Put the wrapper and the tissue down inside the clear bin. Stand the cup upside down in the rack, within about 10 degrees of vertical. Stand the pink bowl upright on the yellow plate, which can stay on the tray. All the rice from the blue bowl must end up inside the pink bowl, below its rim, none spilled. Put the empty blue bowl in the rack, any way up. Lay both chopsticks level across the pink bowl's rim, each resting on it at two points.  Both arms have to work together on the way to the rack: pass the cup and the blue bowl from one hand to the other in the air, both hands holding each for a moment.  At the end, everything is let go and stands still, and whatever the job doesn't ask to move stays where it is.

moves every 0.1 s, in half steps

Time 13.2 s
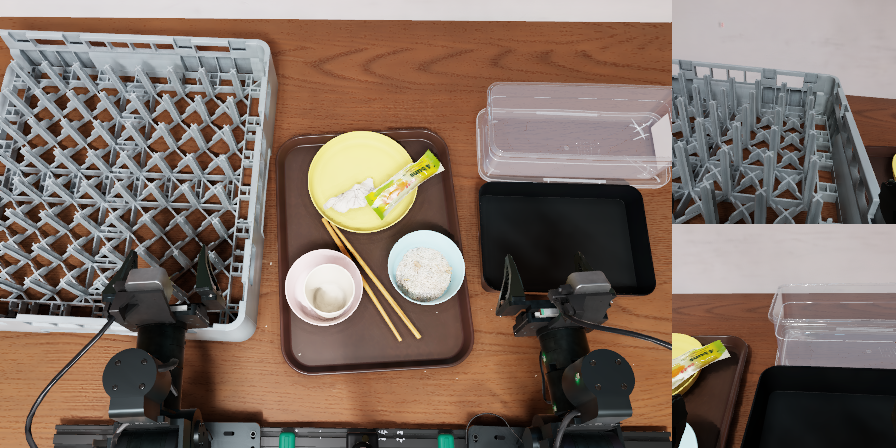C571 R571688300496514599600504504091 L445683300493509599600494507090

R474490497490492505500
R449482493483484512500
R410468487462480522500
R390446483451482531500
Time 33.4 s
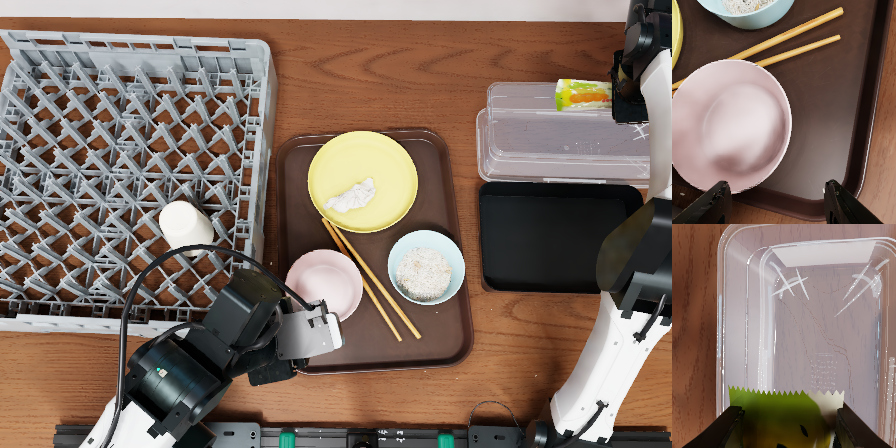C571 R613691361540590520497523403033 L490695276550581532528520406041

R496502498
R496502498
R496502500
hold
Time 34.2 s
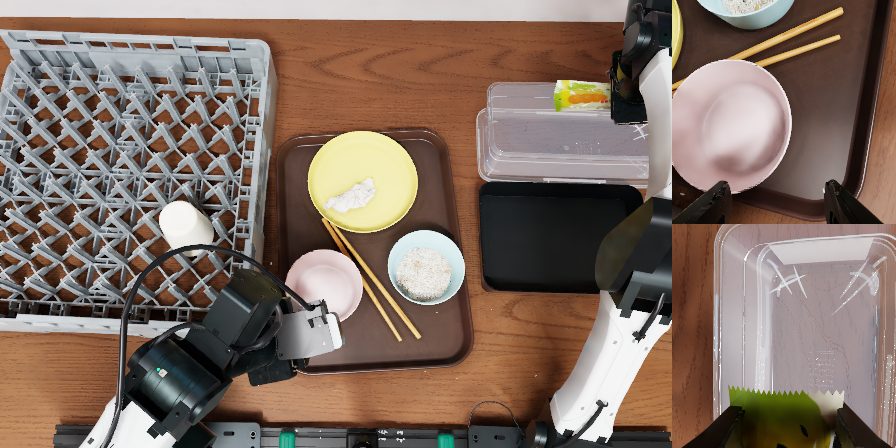C571 R613691360540590519497522403033 L490695276550581532528520406041

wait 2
R506530501494500503500
R514560503488500503500
R518598496483500506500
R519618490481500506500
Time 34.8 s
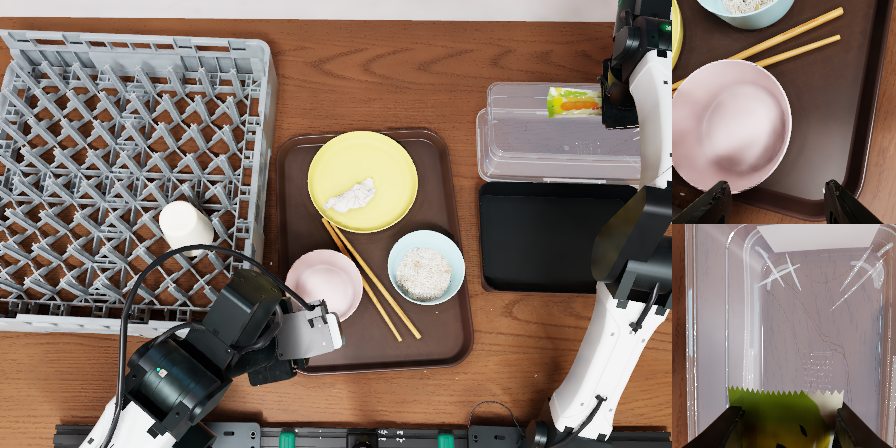C571 R613699361538591516497518402033 L490695276550581532528520406041

R521614488486500503500
R522612484488500501500
R520600484490500501500
R519592486492498501500
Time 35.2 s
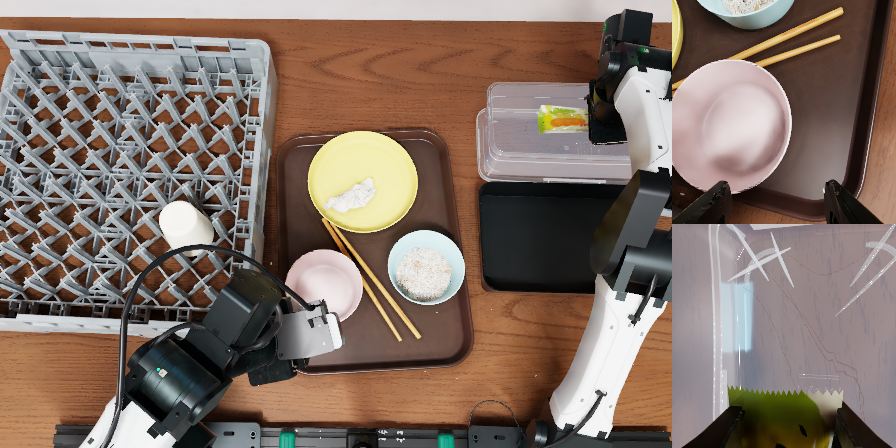C571 R615716363537592514496516401033 L490695276550581532528520406041

R519570486494498501500
R516554484494498501500
R514532484494498501500
R511522485
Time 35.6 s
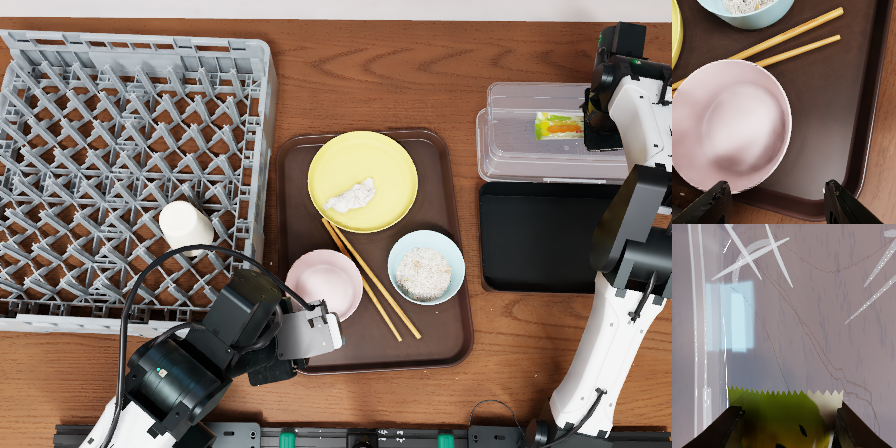C571 R616721363537592514496517401033 L490695276550581532528520406041

R511518485494498501517
R510518483494500501517
R511518485494500501510
R511518485494500501500
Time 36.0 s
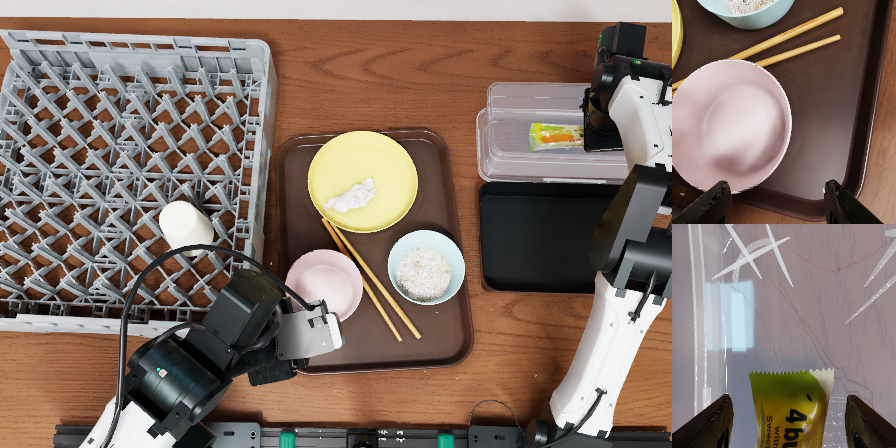C571 R616721363537592514496517401049 L490695276550581532528520406041

R511518485
R509516485
R508506495498498498500
R505494508504498498500
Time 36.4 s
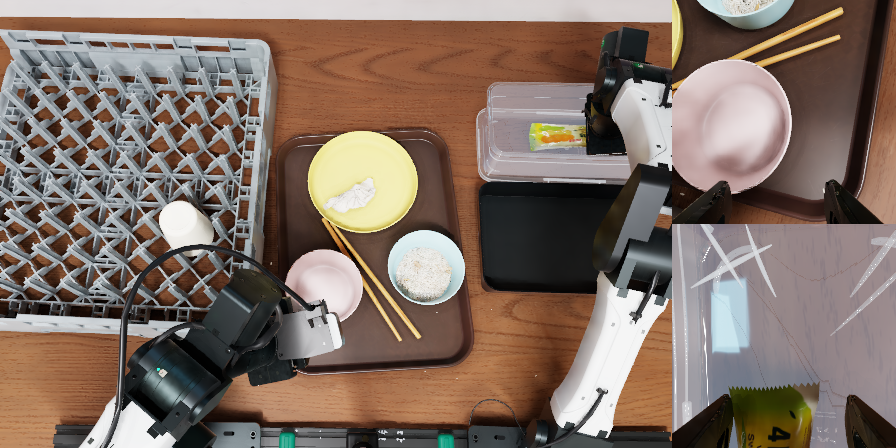C571 R617723362537592512496515401049 L490695276550581532528520406041

R497442514510498497500
R491394515514498497500
R479338510518498496500
R472284517527498493500
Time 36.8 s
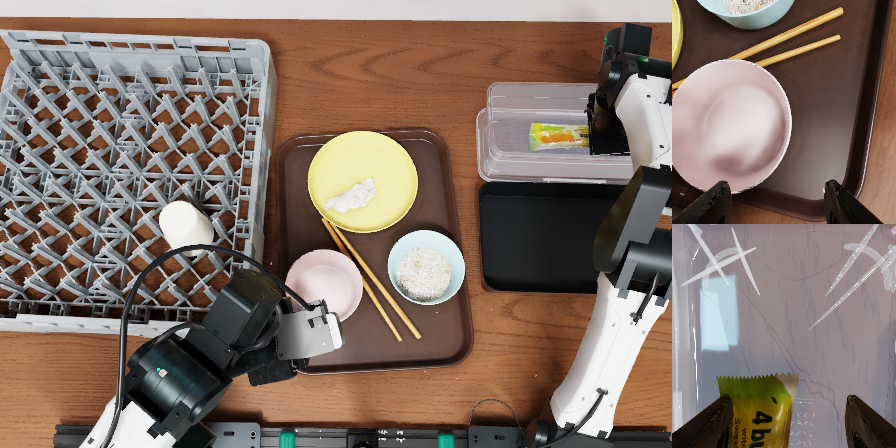C571 R616720359536593508496510401049 L490695276550581532528520406041

R448278507532494495500
R427300493530490497500
R384360470519482504500
R355412455511476513500
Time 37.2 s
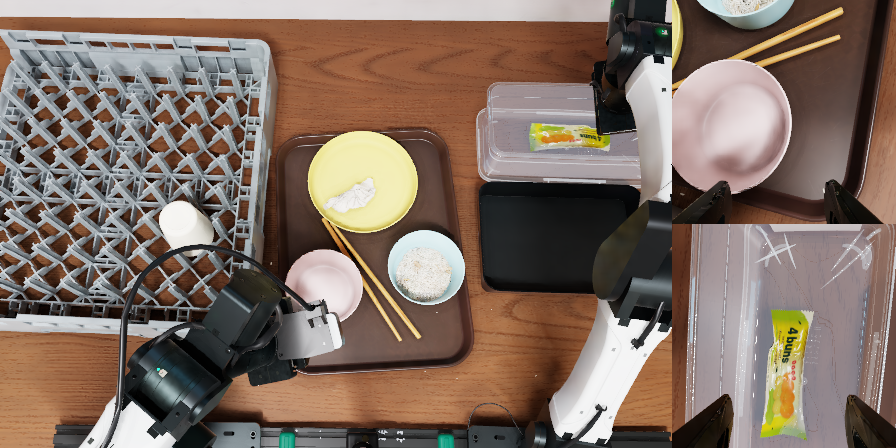C571 R604693357535592519505518402049 L490695276550581532528520406041

R332446445504470518500
R328456445502470522500
R330456445500472522500
R333458443500472522500
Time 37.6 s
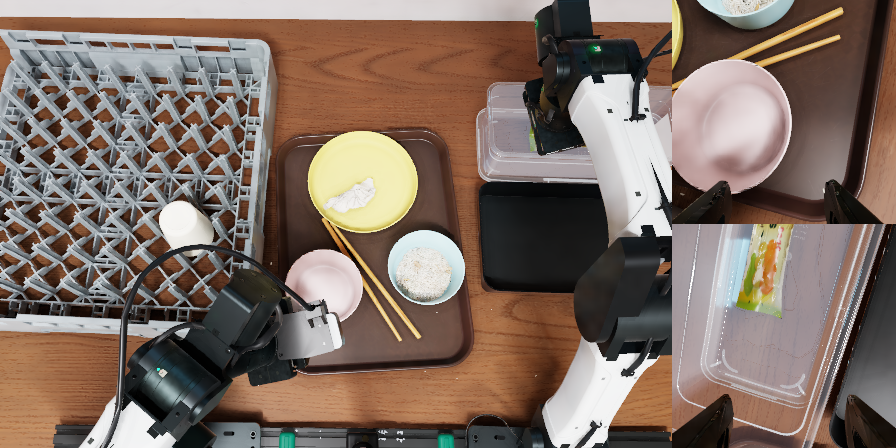C571 R576691348523595520522515404049 L490695276550581532528520406041

R333464443500474522500
R333470439498474522500
R333480439494474523500
R333488439492476521500
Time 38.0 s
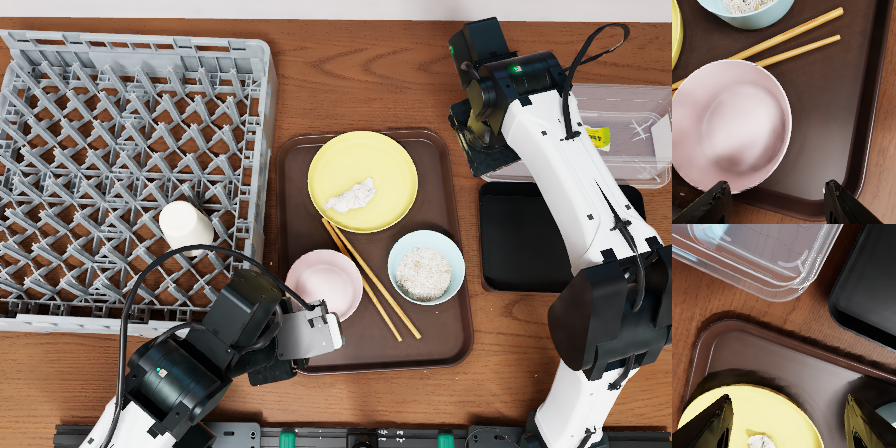C571 R552691341512598518536512408049 L490695276550581532528520406041

R333492443492476521500
R332498449492478521500
R338506454490480519500
R345512456488482517500
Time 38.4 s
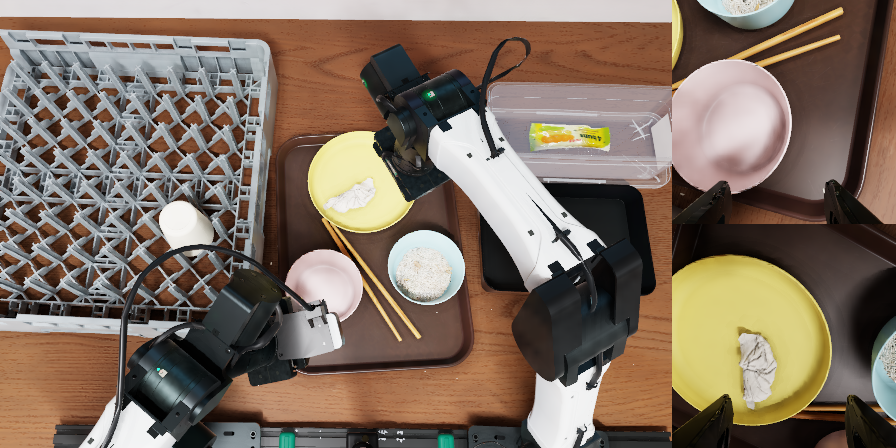C571 R523694331501599511552509415049 L490695276550581532528520406041

R388504467489490515500
R426494479493496513500
R461482494499502510500
R480478502503504508500
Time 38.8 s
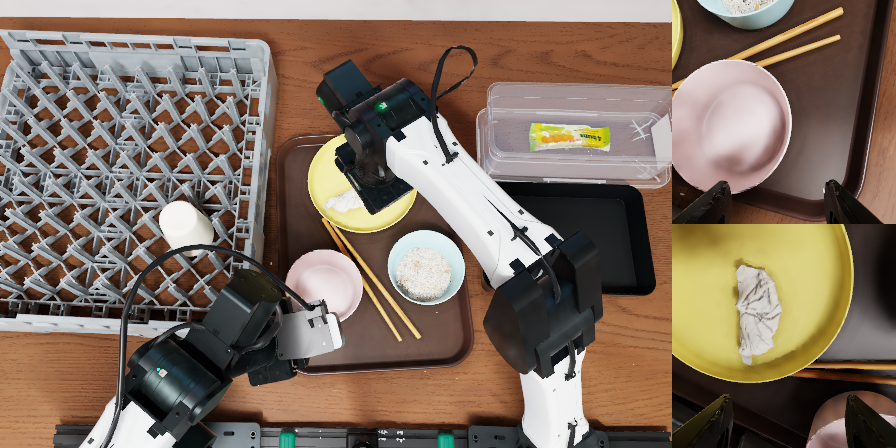C571 R512697327497600506555507417049 L490695276550581532528520406041

R486478501503504506500
R488478501503504506500
R488478503505504506500
R488478503505502506500
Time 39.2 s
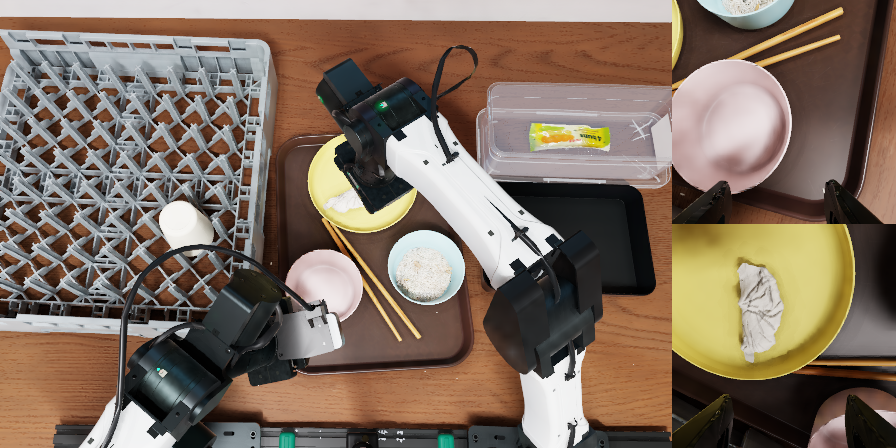C571 R512697327496600506554507416049 L490695276550581532528520406041

R490482501
R492486501
R494490499
R496490498
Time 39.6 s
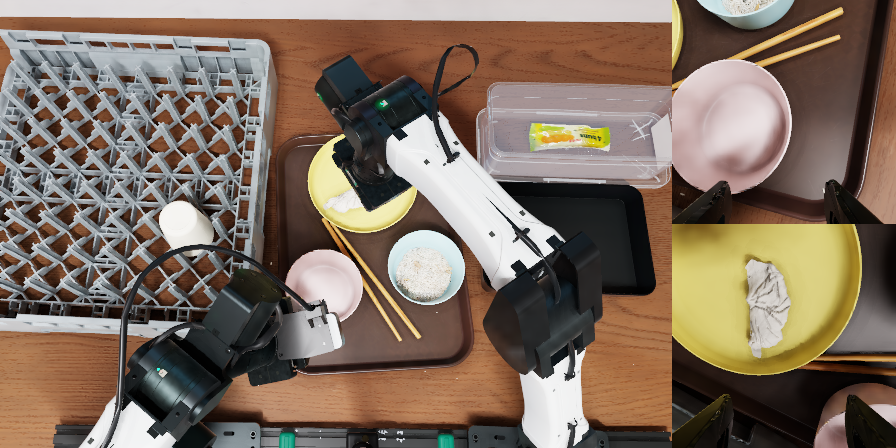C571 R511696328494600507554509416049 L490695276550581532528520406041

R498492498
R500492498
R500494500
R500494500
R500494500
R500494500
R500494500
R500494500
R500494500
R502494500
R502494500
R500496500
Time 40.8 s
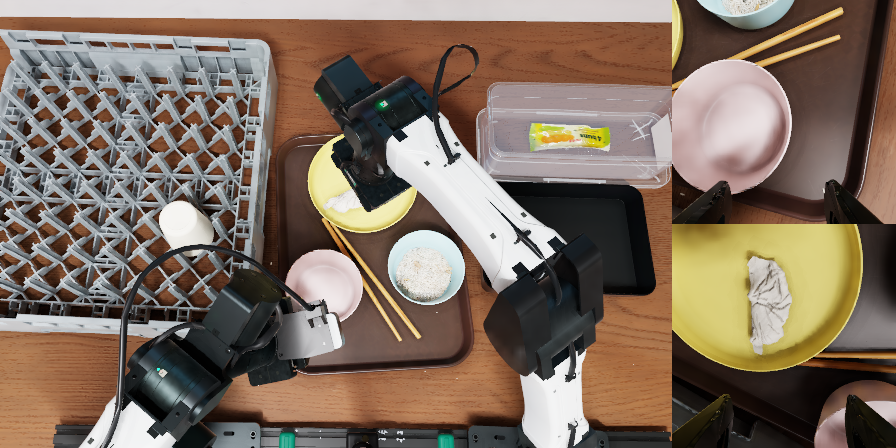C571 R510695328494600508554510416049 L490695276550581532528520406041

hold
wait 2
R504526498496502496500
R507550493491504495500 L500498500
R506584499489506493500
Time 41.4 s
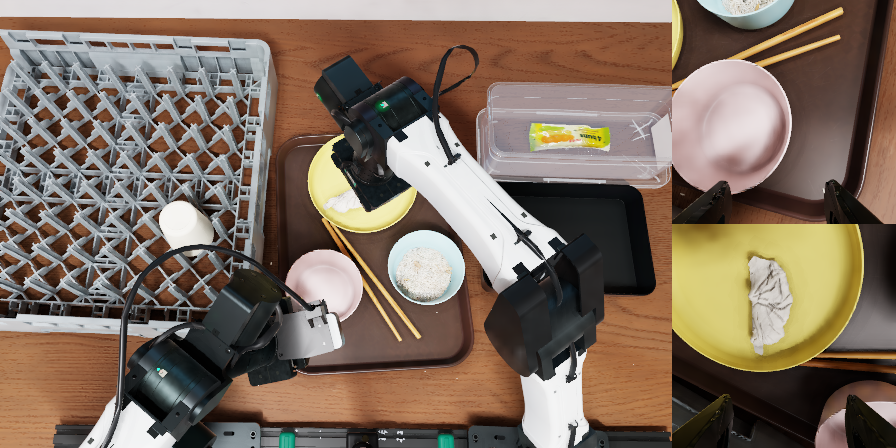C571 R510696328494599508554510416049 L490695276550581532528520406041

R505616508489508493500
R503636514489510493500
R505656514485512491500 L500500500
R507652509485510489500
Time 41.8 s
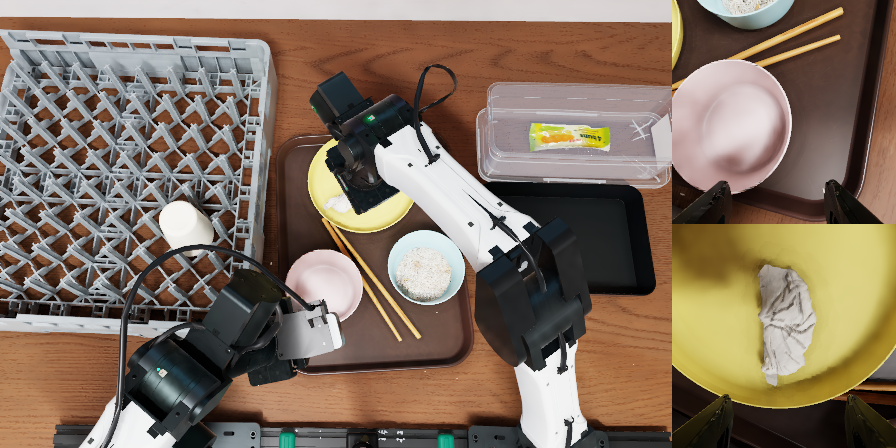C571 R507709332492599510551512415049 L490695276550581532528520406041

R509636505487508491500
R512606499489506491500 L522502502498502502500
R516584494489504493500 L545506503496504504500
R517568492489504493495 L555522508496498504500
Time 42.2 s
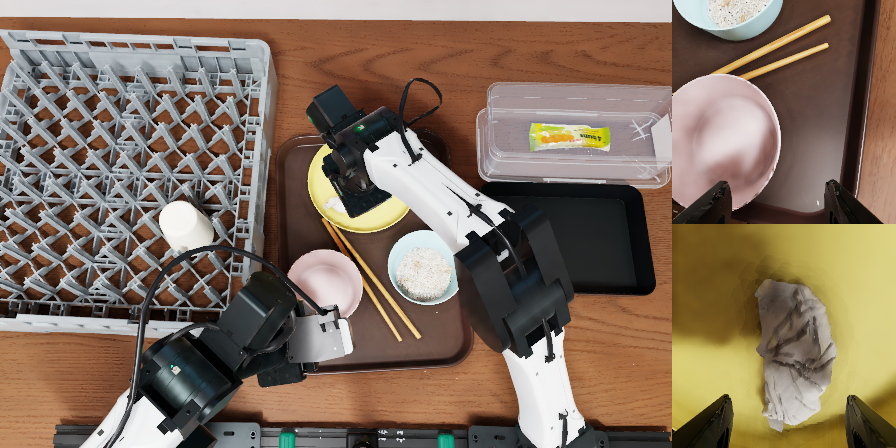C571 R506718334492599510550512414048 L494697275551581529523520405041

R517562490489504491495 L554534517496492504500
R519560488489504491492 L526552521496486504500
R519560490489504491492 L498574522494484505500
R519556490489504491492 L480592516493486507500
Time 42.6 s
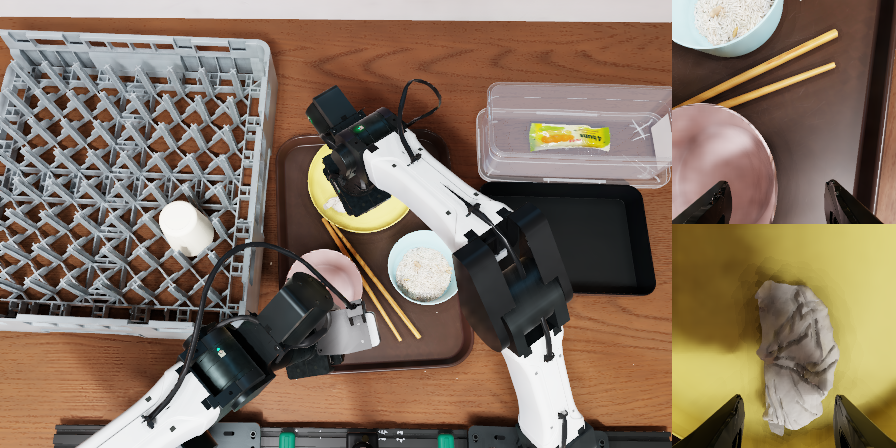C571 R506719334492599510550512414039 L501703278550581530524520405041

R519556490489504491492 L477592512495490507500
R512542495493502495492 L479584512494492505500
R503514506500502498492 L483578512496496504500
R499496510502502502492 L489558509498498502500
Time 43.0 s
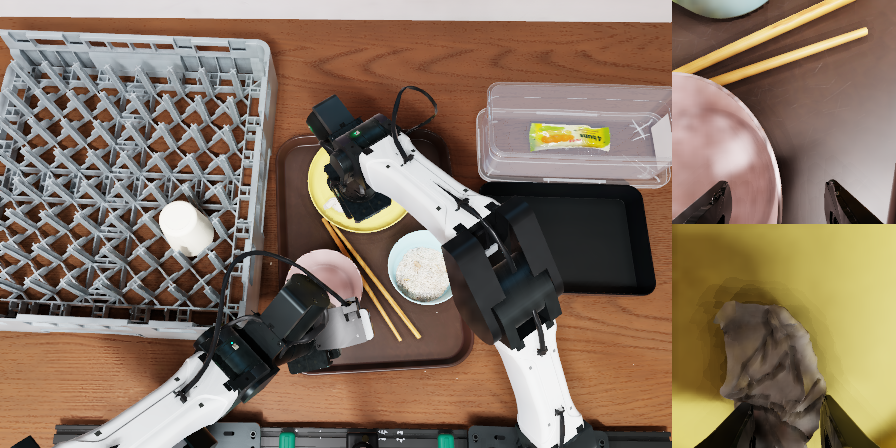C571 R507725333495600506550507413027 L500716281548582532528520406041

R497492510504500502492 L492538505
R497492510504500502492 L494518503
R499492508502500502492 L496512500
R499494508502500500492 L500502498500502496500
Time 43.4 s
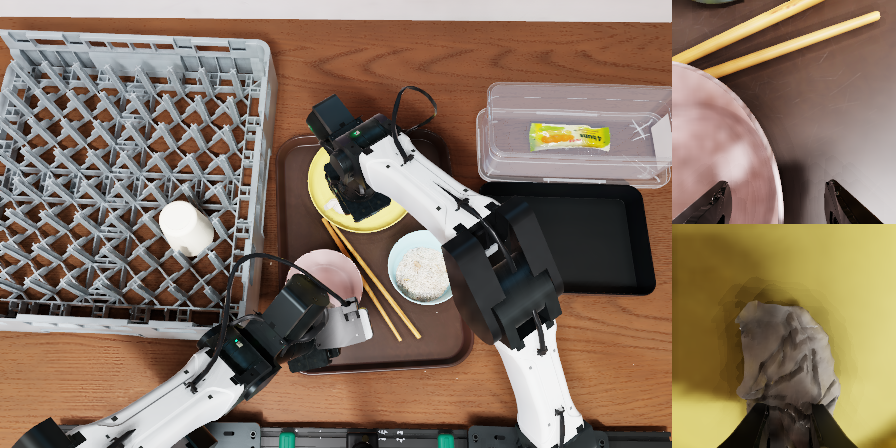C571 R506725333494600506549508413015 L499720282548582532528520406041

R499494508502500500493 L502494498502502496500
R499458510506502503495 L502494498502502496460
R501422512511502507495 L500494500502500496460
R505374506513502507495 L498500498500500498485
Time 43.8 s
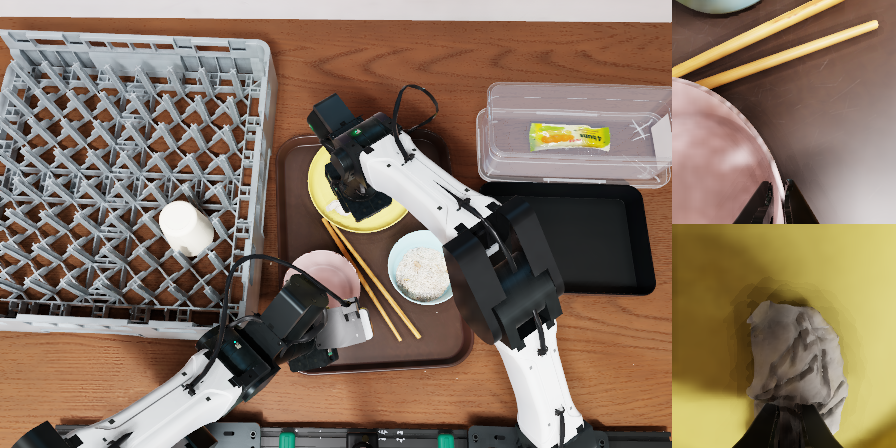C571 R508724332496600504549506413008 L500719282549581532527521406005

R504326504515502509495
R509296505519502512495 L505468510504500496500
R516294502519504512495 L512436521507498491500
R553334509515510509506 L518408538507496491497
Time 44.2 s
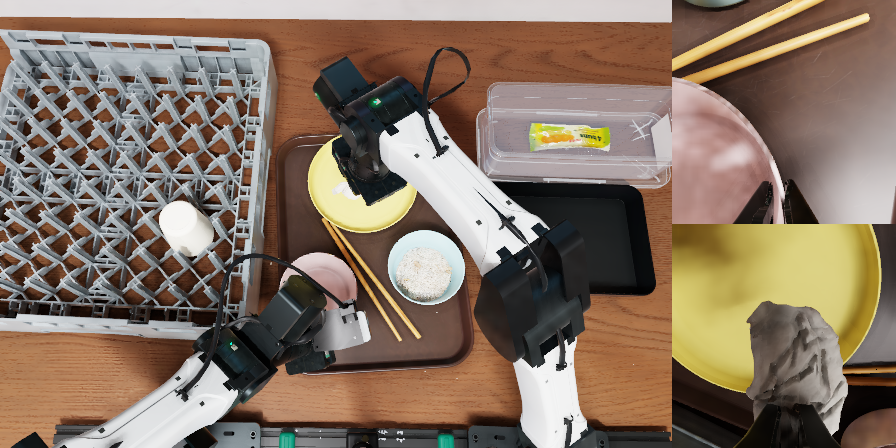C571 R510701331495600506548508413007 L499718281548582531527520406005

R583372522515518509500 L526388558509496491497
R620422536513524505500 L533416585506496495497
R641452544511528505500 L539450607500496498497
R647468545510528503500 L545480624498496502497
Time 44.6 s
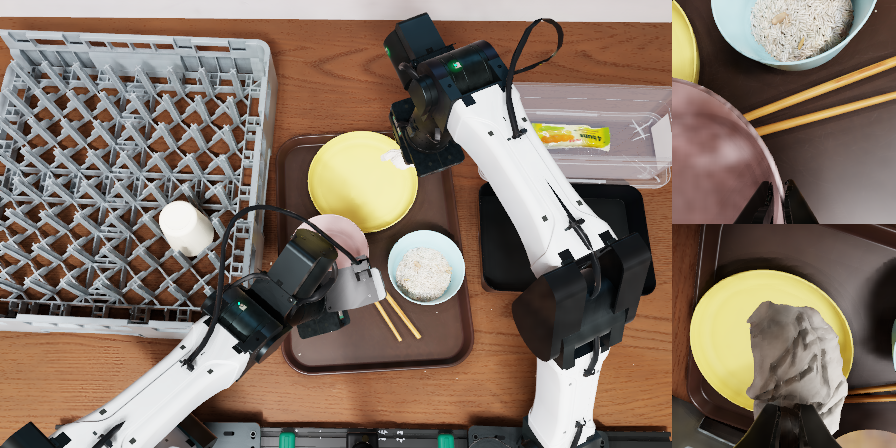C571 R528688337494599511534513407007 L503706293548581534531521407005

R644476548512526503500 L548488632498496500497
R636486550512524503500 L558484635
R634490549514522503500 L564484636506500495497
R632496555514522501500 L559490629508500495497
